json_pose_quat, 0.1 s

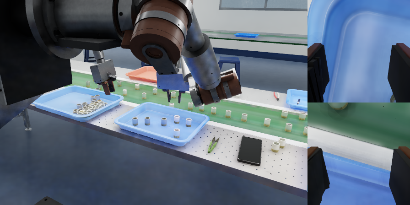R 566 -191 75, 24 7 -97, 27 -96 0, 39. L 514 142 68, 5 -25 -97, -98 -21 1, 39. Camera -392 -647 478, 80 47 -37, 51 -86 0
{"right": {"position": [0.566, -0.191, 0.075], "rotation": [0.019, -0.982, -0.136, -0.127], "gripper": 0.039}, "left": {"position": [0.514, 0.142, 0.068], "rotation": [0.083, 0.770, -0.624, 0.098], "gripper": 0.039}}

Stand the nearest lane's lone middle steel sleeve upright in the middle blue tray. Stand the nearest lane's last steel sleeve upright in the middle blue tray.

{"right": {"position": [0.584, -0.178, 0.077], "rotation": [0.023, -0.982, -0.140, -0.125], "gripper": 0.041}, "left": {"position": [0.547, 0.199, 0.069], "rotation": [0.082, 0.772, -0.622, 0.099], "gripper": 0.040}}
